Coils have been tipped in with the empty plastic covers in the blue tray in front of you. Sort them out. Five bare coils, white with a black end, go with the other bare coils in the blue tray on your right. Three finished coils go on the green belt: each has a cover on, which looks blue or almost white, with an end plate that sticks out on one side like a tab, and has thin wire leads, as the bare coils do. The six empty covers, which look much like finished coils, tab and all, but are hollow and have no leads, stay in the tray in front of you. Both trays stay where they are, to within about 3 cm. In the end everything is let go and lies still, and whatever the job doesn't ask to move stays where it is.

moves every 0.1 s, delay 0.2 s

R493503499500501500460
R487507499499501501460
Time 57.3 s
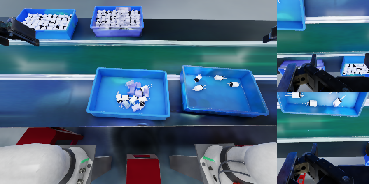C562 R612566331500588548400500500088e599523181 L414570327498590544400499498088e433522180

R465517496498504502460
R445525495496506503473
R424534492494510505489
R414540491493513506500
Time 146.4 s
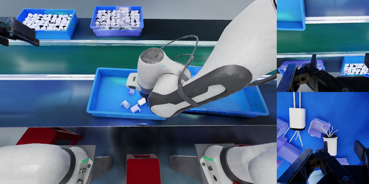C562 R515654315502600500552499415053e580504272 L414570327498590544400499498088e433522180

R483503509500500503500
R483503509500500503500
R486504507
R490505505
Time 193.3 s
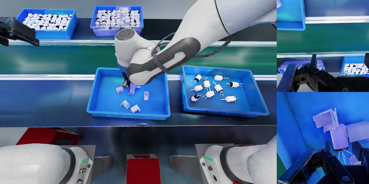C562 R492659343501600500466500406046e578525301 L414570327498590544400499498088e433522180

R496505500
R496504500
R497502501
R497500502
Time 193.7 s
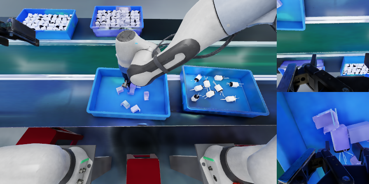C562 R492661343500600500465500406046e578526301 L414570327498590544400499498088e433522180

R497498503
R498498503
R499499503
hold
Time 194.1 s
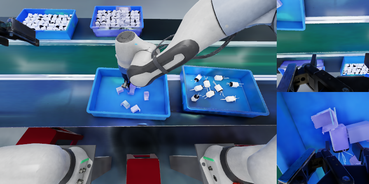C562 R491661343500600500465500406046e577526302 L414570327498590544400499498087e433522180

hold
R501500500500500499460
R501500500500500499460
R501500500500500499460
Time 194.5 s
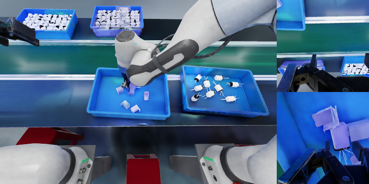C562 R491661344500600501465500406046e577527302 L414570327498590544400499498087e433522180

R501500499500499499471
R501500499500499500471
R501500499500499500471
hold
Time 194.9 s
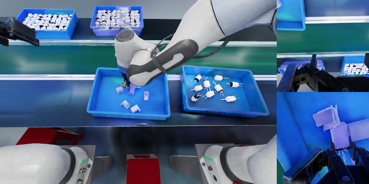C562 R491661344500600501465501406030e577527302 L414570327498590544400499498087e433522180

R499495498
R498490497
R497479493
R497468489
R499451486500501500490
R502436483
R506432491500505499490
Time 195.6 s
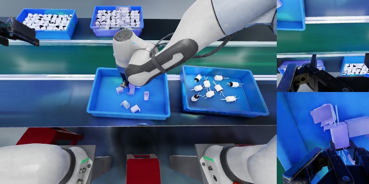C562 R489658343500600501466501406030e577525300 L414570327498590544400499498087e433522180

R509435498500506499490
R510447514500509499490
R508457528499511500490
R504468548499516501490
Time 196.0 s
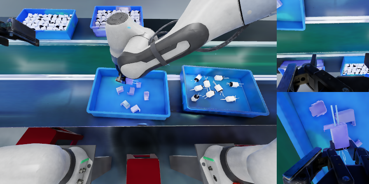C562 R487642342500600501461501408030e579519295 L414570327498590544400499498087e433522180

R499477563498520501490
R495487576498525502490
R488496582497528502490
R483506574496526503490
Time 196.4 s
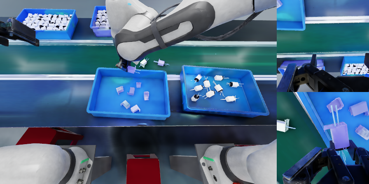C562 R490632357502600504448504415030e579518294 L414570327498590544400499498087e433522180

R481512565496523503490
R481524552496520504490
R482533543497519504490
R485548531497518504490
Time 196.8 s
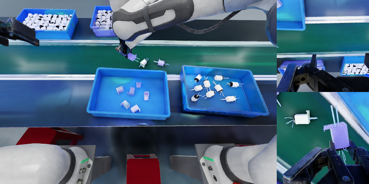C562 R490633379503600503428505430030e573529302 L414570327498590544400499498087e433522180

R487559524497518503490
R488558515498514503490
R487553511499510504490
R487537508500506504490
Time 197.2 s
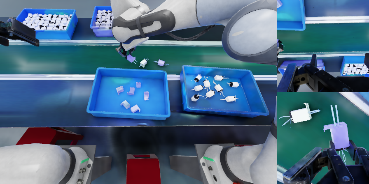C562 R489648388504600501417504444030e568543309 L414570327498590544400499498087e433522180

R489522507500504504490
R491506507501503504490
R492496507501502504490
R493495505501502503490
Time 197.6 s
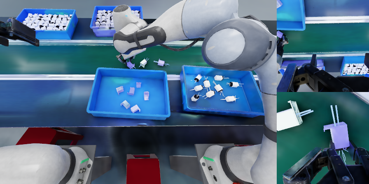C562 R487662388504600499414503448030e564552311 L414570327498590544400499498087e433522180

R493495505501501503490
R493495505501501503490
R493495505501501503490
R494495504500501503490
R496497502
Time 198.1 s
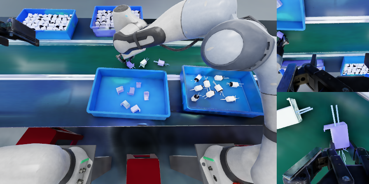C562 R487662389503600500414503449030e564553311 L414570327498590544400499498087e433522180

R497498500
hold
hold
hold
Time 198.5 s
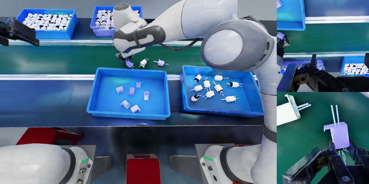C562 R485661390501600500413501450030e564553311 L414570327498590544400499498087e433522180

hold
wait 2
R501500500500499500515
R501500500500499500515
R501500500500500500515
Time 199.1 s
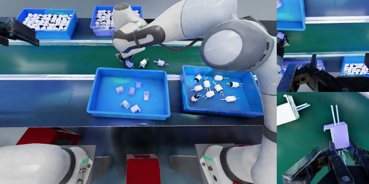C562 R485661390501600500413501450030e564553311 L414570327498590544400499498087e433522180

R500500500500500500510
hold
hold
R500495500
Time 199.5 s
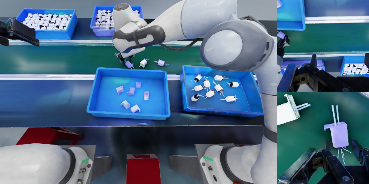C562 R485661390501600500414501450045e564553311 L414570327498590544400499498087e433522180

R500489500
R500472500
R501455499
R502434497
R504419494
R505417492
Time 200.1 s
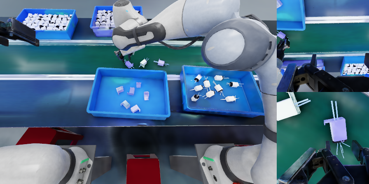C562 R484656392499600501413500450045e564551310 L414570327498590544400499498087e433522180

R506423491
R506444491
R506463492
R506482493
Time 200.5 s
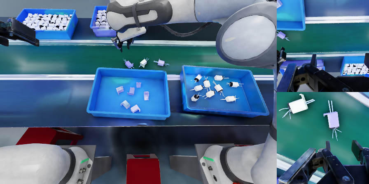C562 R484633392499600502413500450045e565542307 L414570327498590544400499498087e433522180

R505493494
R505497494
R505498494
R505497494
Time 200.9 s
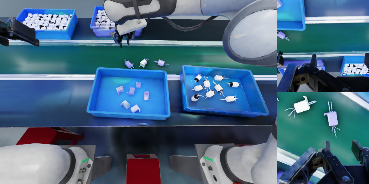C562 R484627392499600502414500450045e566538305 L414570327498590544400499498087e433522180

R505497494
R504497495
R503497496
R502496498
R503497500
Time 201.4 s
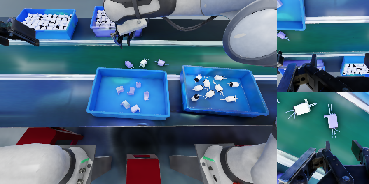C562 R485627390501600500414501450045e566538305 L414570327498590544400499498087e433522180

R503498500
R502499500
hold
hold
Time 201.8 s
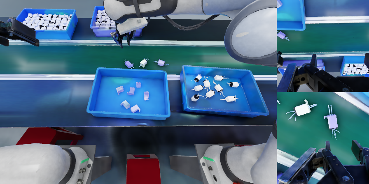C562 R485626390500600500414500450045e566538305 L414570327498590544400499498087e433522180

hold
hold
hold
hold
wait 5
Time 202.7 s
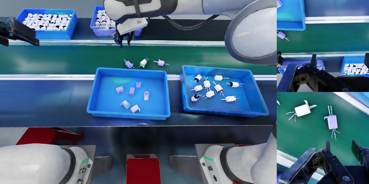C562 R485626390501600500414500450045e566538305 L414570327498590544400499498087e433522180

hold
hold
hold
hold
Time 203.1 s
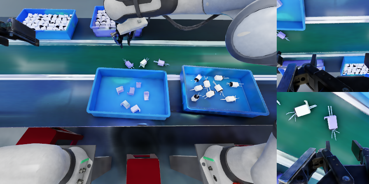C562 R485626390501600500414500450045e566538305 L414570327498590544400499498087e433522180

hold
hold
hold
hold
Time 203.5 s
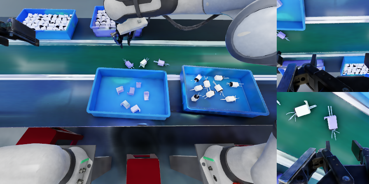C562 R485626390501600500414500450045e566538305 L414570327498590544400499498087e433522180

hold
hold
hold
hold
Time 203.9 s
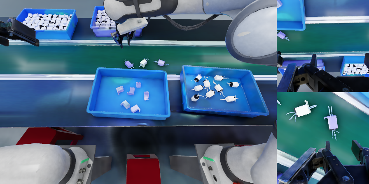C562 R485626390501600500414501450045e566538305 L414570327498590544400499498087e433522180

done
